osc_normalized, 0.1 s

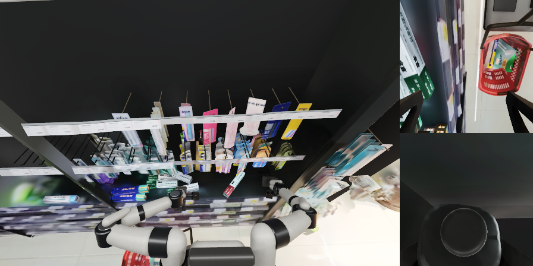R 494 -425 52, 63 -11 -77, 16 99 -1, 40. L 315 176 175, 4 1 -100, -100 1 -4, 89. Camera -48 44 1211, 66 0 -75, -3 -100 -3

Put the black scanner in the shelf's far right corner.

[0.104, 0.005, -0.018, 0.002, 0.001, 0.010, 1.00, 0.000, 0.000, 0.000, 0.000, 0.000, 0.000, -0.98]
